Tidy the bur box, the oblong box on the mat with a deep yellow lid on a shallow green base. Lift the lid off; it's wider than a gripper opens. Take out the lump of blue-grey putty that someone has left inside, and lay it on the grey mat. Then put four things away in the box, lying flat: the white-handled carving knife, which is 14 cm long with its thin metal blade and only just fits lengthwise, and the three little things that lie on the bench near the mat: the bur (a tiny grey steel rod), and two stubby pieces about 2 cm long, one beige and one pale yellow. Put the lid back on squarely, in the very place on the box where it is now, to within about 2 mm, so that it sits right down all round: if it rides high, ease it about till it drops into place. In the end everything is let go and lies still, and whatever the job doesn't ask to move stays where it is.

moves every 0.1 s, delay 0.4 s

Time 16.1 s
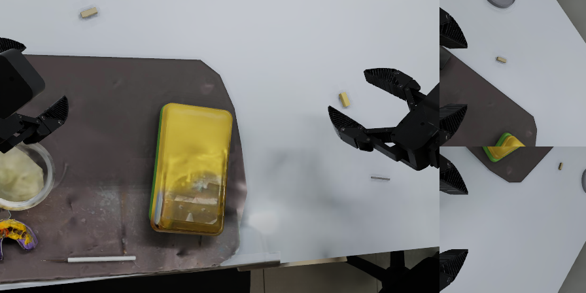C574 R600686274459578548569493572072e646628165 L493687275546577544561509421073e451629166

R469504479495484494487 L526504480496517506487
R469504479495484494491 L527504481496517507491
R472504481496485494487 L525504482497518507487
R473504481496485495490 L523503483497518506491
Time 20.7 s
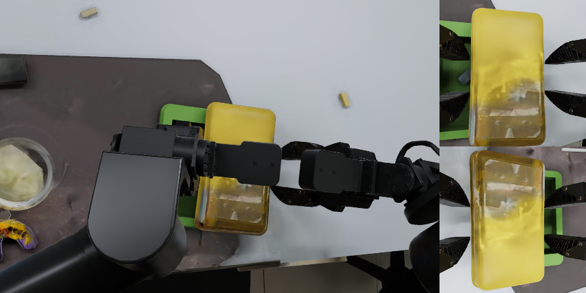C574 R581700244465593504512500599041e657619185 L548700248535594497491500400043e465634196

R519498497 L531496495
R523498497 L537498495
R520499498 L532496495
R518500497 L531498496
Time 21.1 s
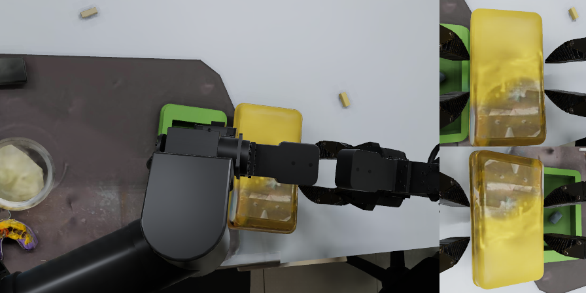C574 R592700244465594504512500599041e664612181 L559700248535593497491500400043e475636199

R520501497 L533501496
R517502497 L529500495e520497509
R505508497 L517507496e509498507
R499513498 L511512497
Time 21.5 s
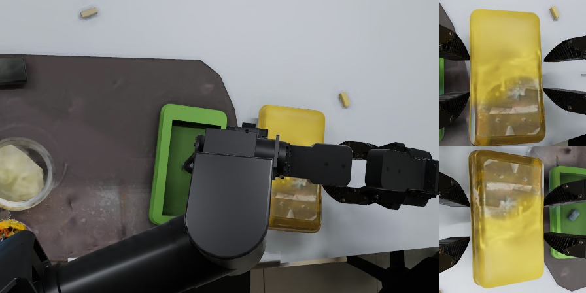C574 R603700244465594504512500599041e668606179 L569701248535593496491499400043e484636202

R497515497 L510513497
R496510498 L508508496
R494507499 L506506496
R494506501 L506506496
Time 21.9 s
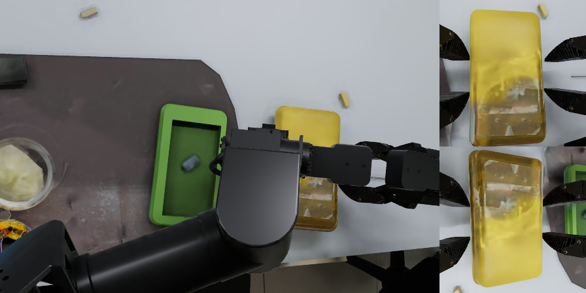C574 R610703244465594504511500599041e671602177 L576703248536593496491500400043e489636204

R493506500 L505507496e500498504
R493506500 L505506496e499498506
R492506500 L504505498
R492505500 L504506498
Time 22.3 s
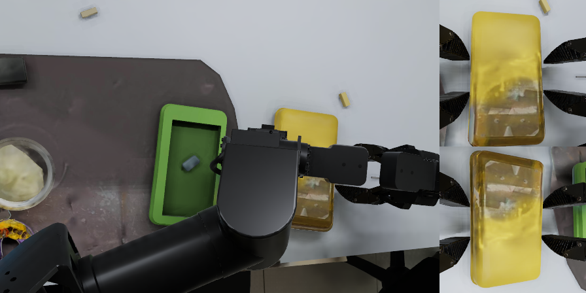C574 R611708244465594504511500599041e669604177 L577708248535593496490500400043e491636203

R492503500 L504504497
R492502499 L505501496
R492500499 L505499496
R492499499 L505499496
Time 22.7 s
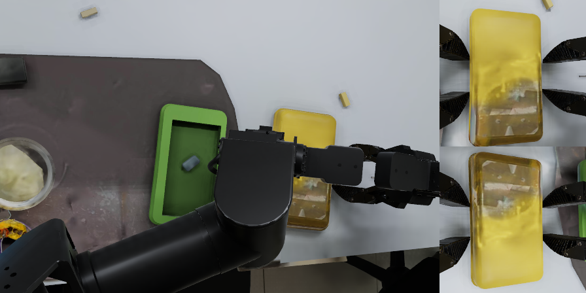C574 R611711244465594504511500599041e668606177 L578711248536593496490500400043e491636204

R492499499 L505499496
R492499499 L505499496
R492499499 L505499496
R492499499 L505499496
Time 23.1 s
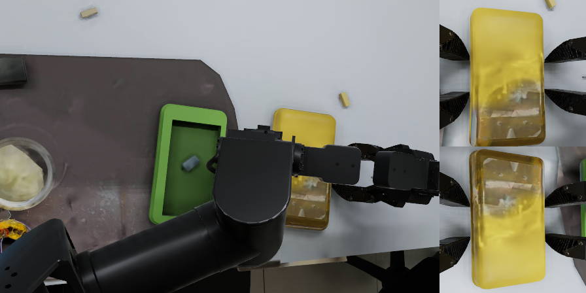C574 R611712244465594504512500599041e668607177 L577712248535593496490500400043e490636204

R492498499 L505499496
R494498498 L502499496
R497498498 L499499497
R501499498 L497499497
R506499498 L495498498
R507491498 L496487498
R505482499 L498476499
R503472501500499499500 L496467501501496499500e489495511
R504467500 L490465503501493499500e485495508
R518473499500499496493 L483476503502490498500
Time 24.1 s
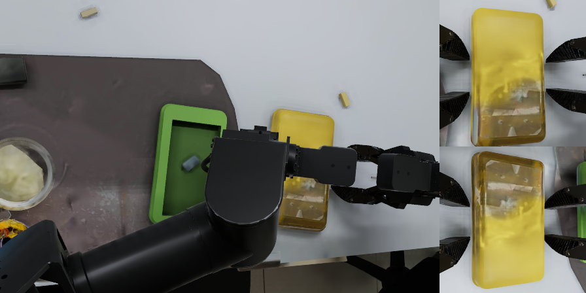C574 R611711243463593504511501599041e669605177 L576710247536593496489499401043e488636204

R530482497500499493493 L481487502501488497500
R528489496500500494494 L482496498499490498500
R527500496499500494490 L485497500500488497494
R531511495499500493491 L483498501501484496494
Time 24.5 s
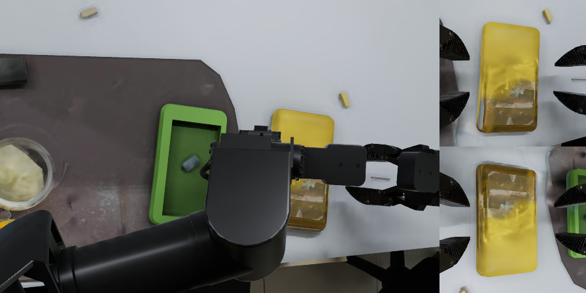C574 R613700243464593503510501599040e673598177 L573699248537593499497500400043e484635206

R525511496499500494493 L486501498500488497495
R517513496499500496500 L484501498500487497494
R514516497499500497500 L480501501500482496495
R508511499 L477504499499482496495
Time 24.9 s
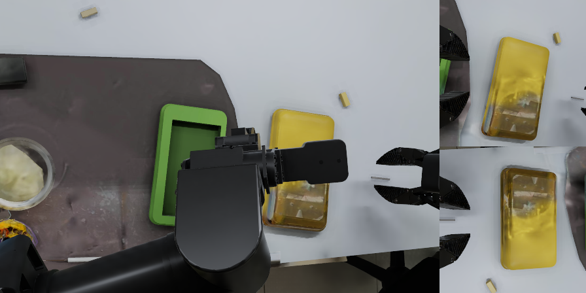C574 R625697243472596503510500599031e676590178 L566696249540591507514502401040e480637199

R502503500 L480504498500485497500
L485503499500489498500
L490504498499492498500
L491504500500493498500e505501478
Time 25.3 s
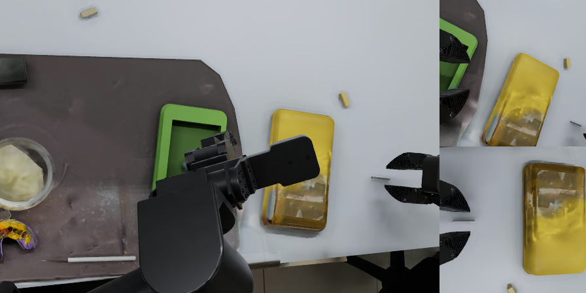C574 R632703242478597502510501599026e676591177 L559696249542589517534502406034e478639187

L492504499500494498500e505501479
L493504497499494498500
L492504499500494499500
L493504499500495499500
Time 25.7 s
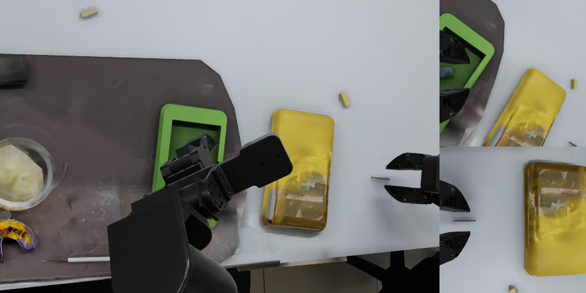C574 R632703242478597502511501599026e675591177 L553697250542588524548501412033e479640177

L494503499500496499500
L497501500
hold
hold
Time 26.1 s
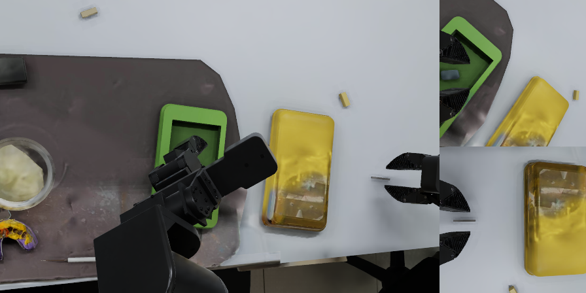C574 R632703242478597502511501599026e675591177 L550699249541587527555500416033e481641170

hold
hold
L500512499
L499523499500499500500
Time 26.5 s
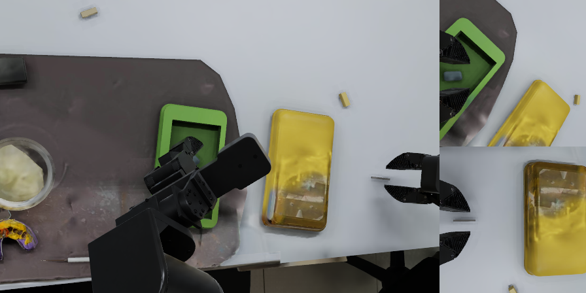C574 R632703242478597502511501599026e675591177 L549699249541587528557500418033e481640168

L497526497
L498521498
L499512499499500500468
L498505499499500500468e495500504
L499501500500500500478e495500504
L498500501500500501487
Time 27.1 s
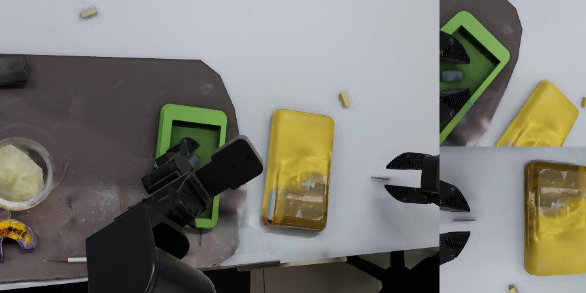C574 R632703242478598502511501599026e675591177 L549706249541586529557500418033e482640165

L499500500500500500487
L499500501500500500487
hold
hold
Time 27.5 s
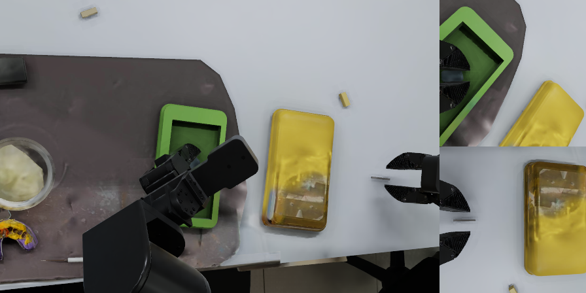C574 R632703242478598502511501599026e675591177 L549709249541586529558499418014e482640165

L500490500
L500479501
L491470511501501500490
L481469519501503500490
L473478527502504500490
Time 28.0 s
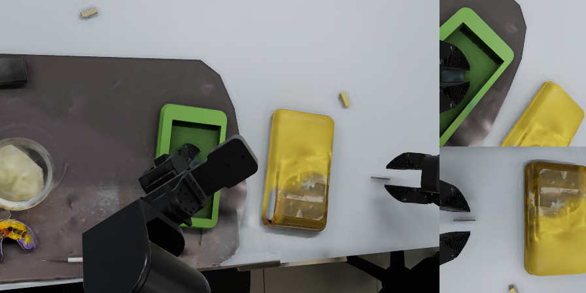C574 R632703242478598502511501599026e675591177 L549708249541587528558499418014e481640166

L472488529502504500490
L473495525501504501490
L473498525501504501490
L471499526501505500490
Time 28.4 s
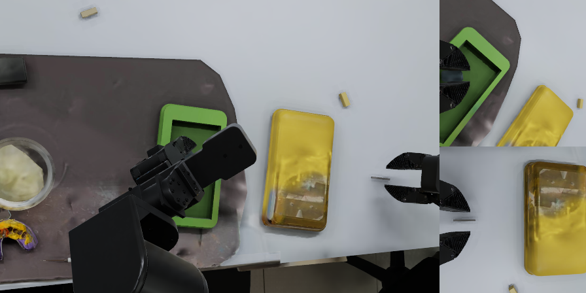C574 R632703242478598502511501599026e675591177 L544698252542587526555499417014e476640172

L471499525500504500490
L473502524500503501490
L479504521501503501490
L482505517501503500490
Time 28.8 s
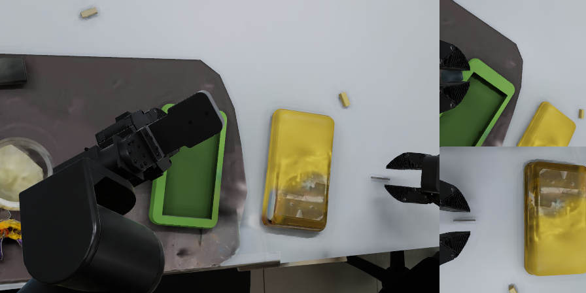C574 R632703242478598502511501599026e675591177 L533696261544586524549499413014e467637178

L485504513
L487503510500501500490
L491503507
L493503507
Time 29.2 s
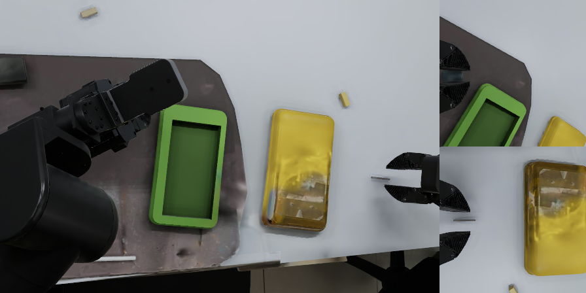C574 R632703242478598502511501599026e675591177 L524697269545587522544500410014e461635183

L494504506500501500490
L495504505
L494504505
L495503505500501500490
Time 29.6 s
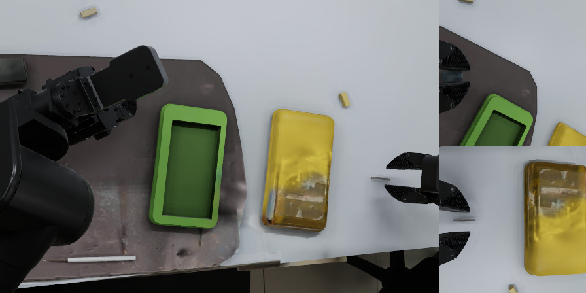C574 R632703242478598502511501599026e675591177 L519699272546586521543500410014e459634184

L495502505
L497501503
hold
hold
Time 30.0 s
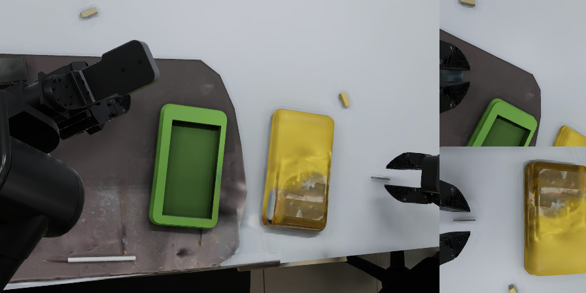C574 R632703242478598502511501599026e675591177 L518700274546586521542500409014e459633185

hold
R499512499500499500491 L500507501
R498523498501498500491 L500515501
R496525496500500501493 L501518500
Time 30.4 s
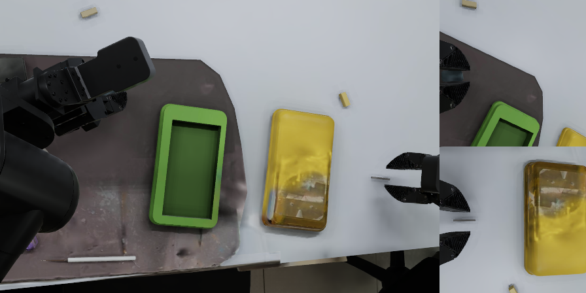C574 R632703242478598502511501599026e675592177 L517701275546586520541500409014e458633186

R498520498 L501518499
R499510501500500500481 L501515498
R499504500500500500482 L501512498
R499501501500500501489 L501507498500500501514
L501503498500500500510
